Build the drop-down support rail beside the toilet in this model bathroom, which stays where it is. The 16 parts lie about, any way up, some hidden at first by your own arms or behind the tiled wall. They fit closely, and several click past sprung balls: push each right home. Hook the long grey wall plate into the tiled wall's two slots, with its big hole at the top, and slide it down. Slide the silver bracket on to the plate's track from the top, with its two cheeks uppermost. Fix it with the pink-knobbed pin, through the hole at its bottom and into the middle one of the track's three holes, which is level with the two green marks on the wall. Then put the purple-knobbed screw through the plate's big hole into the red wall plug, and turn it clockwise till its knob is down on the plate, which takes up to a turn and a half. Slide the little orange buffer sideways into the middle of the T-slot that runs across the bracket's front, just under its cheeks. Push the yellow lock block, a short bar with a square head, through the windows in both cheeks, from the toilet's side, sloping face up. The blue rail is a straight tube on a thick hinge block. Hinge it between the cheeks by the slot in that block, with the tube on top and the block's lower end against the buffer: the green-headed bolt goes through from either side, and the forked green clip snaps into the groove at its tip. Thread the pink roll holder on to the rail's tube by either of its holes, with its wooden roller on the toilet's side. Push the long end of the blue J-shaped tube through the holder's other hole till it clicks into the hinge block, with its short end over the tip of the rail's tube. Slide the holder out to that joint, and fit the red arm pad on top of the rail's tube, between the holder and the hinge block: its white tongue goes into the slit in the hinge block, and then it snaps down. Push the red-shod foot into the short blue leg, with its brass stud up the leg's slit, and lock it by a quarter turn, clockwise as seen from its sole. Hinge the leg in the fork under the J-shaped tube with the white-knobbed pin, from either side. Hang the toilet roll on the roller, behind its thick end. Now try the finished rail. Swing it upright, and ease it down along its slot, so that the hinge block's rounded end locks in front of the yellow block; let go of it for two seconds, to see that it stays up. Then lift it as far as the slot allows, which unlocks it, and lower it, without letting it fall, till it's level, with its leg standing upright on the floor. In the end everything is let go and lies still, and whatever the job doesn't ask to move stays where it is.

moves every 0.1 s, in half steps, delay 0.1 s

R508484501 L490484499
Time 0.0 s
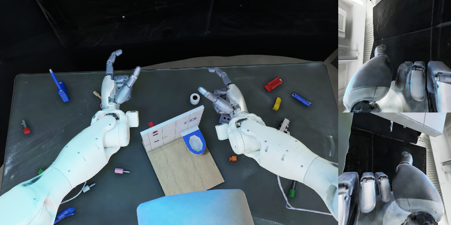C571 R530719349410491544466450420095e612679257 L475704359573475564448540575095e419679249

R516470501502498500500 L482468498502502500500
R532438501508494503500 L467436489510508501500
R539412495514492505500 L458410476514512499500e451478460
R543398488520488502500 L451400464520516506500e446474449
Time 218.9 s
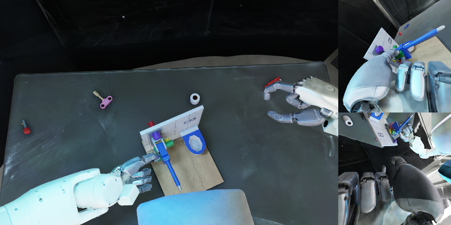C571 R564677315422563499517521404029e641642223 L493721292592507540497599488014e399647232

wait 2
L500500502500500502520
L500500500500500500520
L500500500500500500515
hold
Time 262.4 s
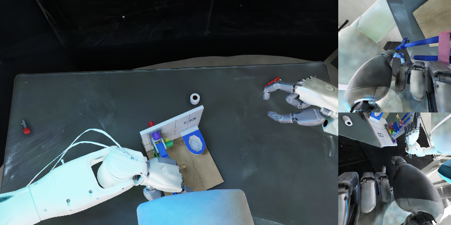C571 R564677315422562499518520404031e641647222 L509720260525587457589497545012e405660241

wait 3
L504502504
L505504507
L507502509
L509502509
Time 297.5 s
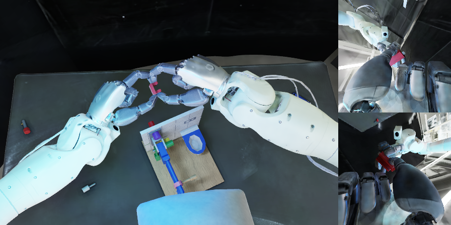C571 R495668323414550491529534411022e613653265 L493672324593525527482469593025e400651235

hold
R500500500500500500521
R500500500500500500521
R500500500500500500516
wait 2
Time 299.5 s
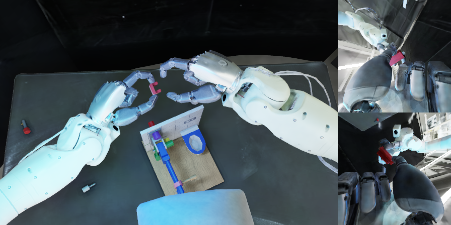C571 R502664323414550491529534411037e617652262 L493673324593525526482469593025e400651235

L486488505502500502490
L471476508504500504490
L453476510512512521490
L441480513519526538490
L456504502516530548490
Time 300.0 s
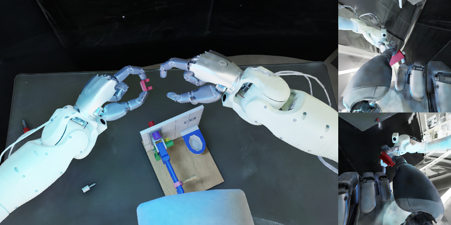C571 R502664323414550491529534411037e617652262 L485669326591534522492462592025e399649233

L479530488510532551490
L498546476503536553490
L513554467499536552490
L526556458497534554490
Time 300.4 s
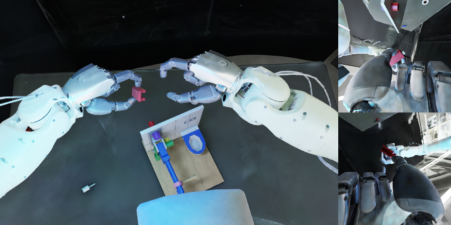C571 R502664323414550491529534411037e617652262 L482676322575566503531461587025e400644235

L532556453497534554490
L537556445497534554490
L539556439499532554490
L538556435503532554490
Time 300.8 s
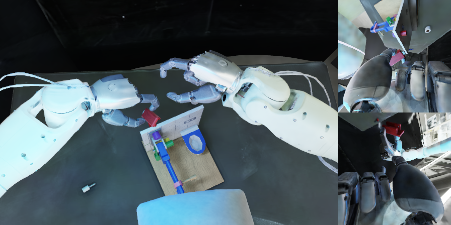C571 R502664323414550491529534411037e617652262 L489689311540590486564483575025e405638241

L534558431505532555490
L531562426507532553490
L529566420511534553490
L531564426512532543490
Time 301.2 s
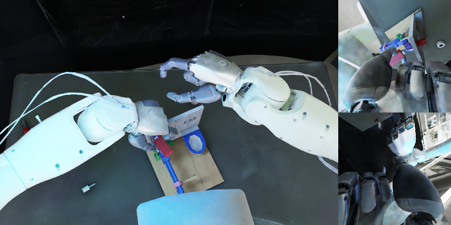C571 R502664323414550491529534411037e617652262 L497702296497599487582510557025e412632249

L532562435511530533490
L526548456506518519490
L518532477503508508490
L509516493
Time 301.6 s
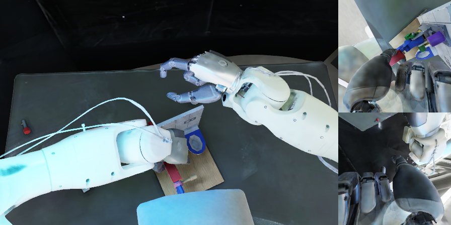C571 R502664323414550491529534411037e617652262 L503713284476597496587524543025e420630256

L502506498
hold
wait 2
L498510502504500500490
L496520502508500501490
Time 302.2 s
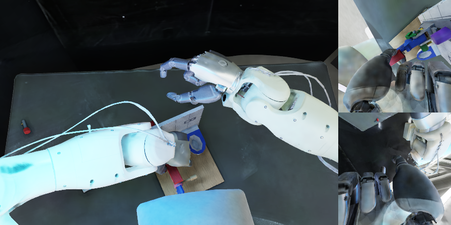C571 R502664323414550491529534411037e617652262 L503715284475597497587524543025e421630257

L498516500506500501490
L498510500504500500490
L500506500
hold
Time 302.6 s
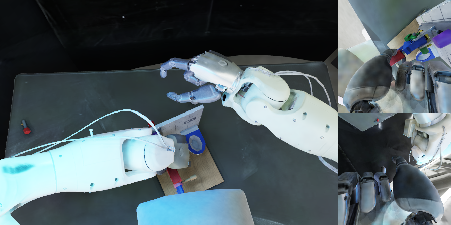C571 R502664323414550491529534411037e617652262 L503718284474597501587523544025e421631257

hold
hold
L500500502
L499500506500500498490
L497500506
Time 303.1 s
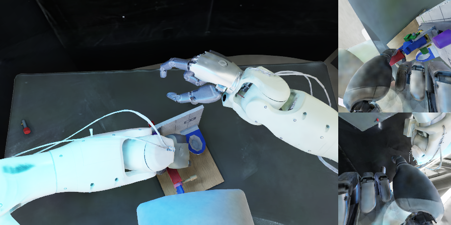C571 R502664323414550491529534411037e617652262 L503718284475597501587522544025e421631257

L497500506
L498500504
hold
hold
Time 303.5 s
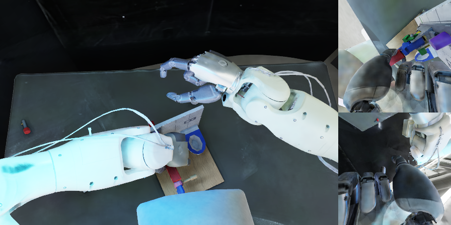C571 R502664323414550491529534411037e617652262 L502718285475597501587522544025e421631257

hold
L500500502506500501490
L499500506512498501490
L498502504510498503490
L498502502508500503490
L500502502506500503490
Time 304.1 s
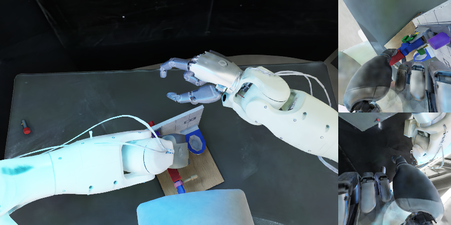C571 R502664323414550491529534411037e617652262 L502719286474596507587520546025e421631257

L500502502506500503490
L498502500508500503490
L498502500508500505490
L500502502506500505490
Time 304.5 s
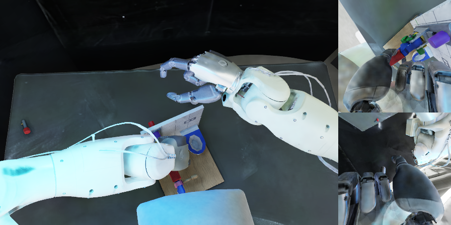C571 R502664323414550491529534411037e617652262 L502719286472595512586519546025e421631257

L500502502506500503490
hold
hold
hold
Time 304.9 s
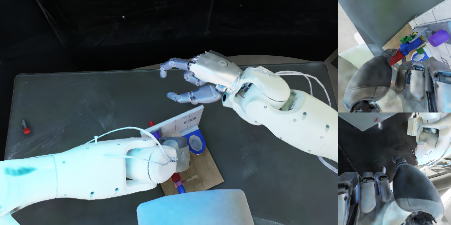C571 R502664323414550491529534411037e617652262 L502719286471595515586519547025e421631257

hold
L498502498
L496502498
L496502498
hold
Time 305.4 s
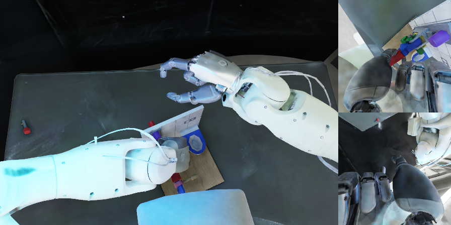C571 R502664323414550491529534411037e617652262 L502719286471595515586519547025e421631257

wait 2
L498502498500500502517
L498502498500500502517
L498502500500500500515
hold
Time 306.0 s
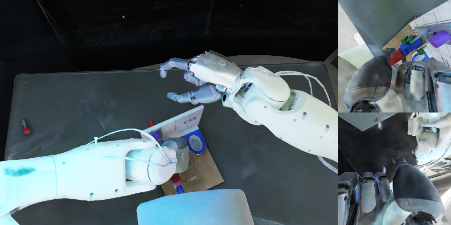C571 R502664323414550491529534411037e617652262 L502719286471594515586519547036e421631257

hold
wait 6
R513490507498502500500 L504490498
R527480514498504498500 L506482497
R557494539494512497500 L510468495
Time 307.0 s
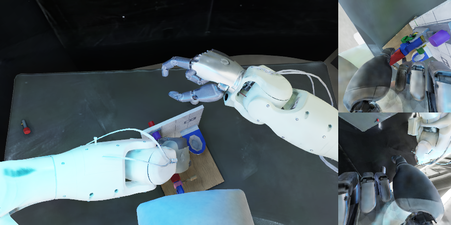C571 R504663324414551492528533410037e618651261 L502718286471594515586519547037e421630257

R581514561490522497500 L513458493
R589536566488526497500 L512458495498498498500
R591552566488526495500 L514460497496498496500
R591562562486526495500 L535442495490492479500
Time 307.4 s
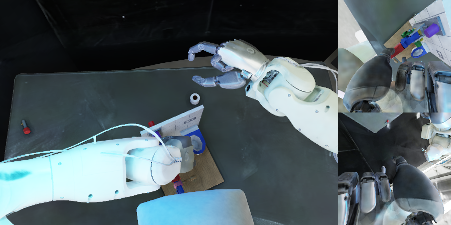C571 R521667337415552502515526405037e623651257 L505710284472595514586518547037e420628256

R591566556486526495500 L553422493481488464500
R590568548489526493500 L546422500478484456500
R592570546489526493500 L535424509476480450500
R595574538489526493500 L512428523474476450500
